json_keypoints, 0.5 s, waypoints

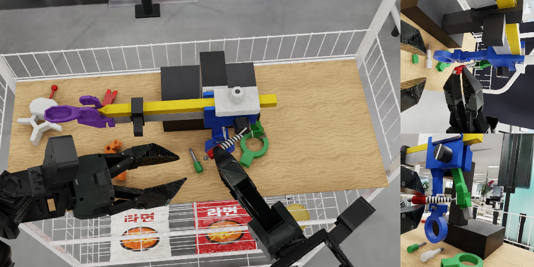R 510 -12 115, 87 49 -4, 3 -14 -99, 13. L 507 56 79, 24 -91 -34, -97 -26 0, 35. Camera 239 38 774, 43 -3 -90, -8 -100 0
{"right": {"points": [405.6, -70.1, 120.3, 509.9, -9.6, 131.7, 510.9, -14.1, 99.2]}, "left": {"points": [477.3, 165.0, 119.6, 480.1, 48.8, 79.2, 533.0, 63.0, 79.1]}}

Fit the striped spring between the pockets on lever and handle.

{"right": {"points": [406.4, -80.6, 121.1, 512.7, -24.6, 129.3, 513.9, -27.6, 109.5]}, "left": {"points": [477.2, 164.3, 119.9, 479.3, 47.9, 79.4, 533.6, 62.5, 79.3]}}
